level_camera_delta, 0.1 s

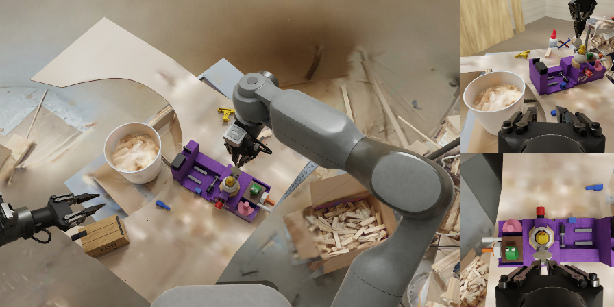R 30 947 430, -8 99 -7, -86 -3 51, 12. L -336 927 316, 68 54 49, 59 0 -81, 32. Camera 1113, 1 90 44, 100 -1 0

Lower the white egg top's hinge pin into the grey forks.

R500500500500500500512 L500500500500500500499
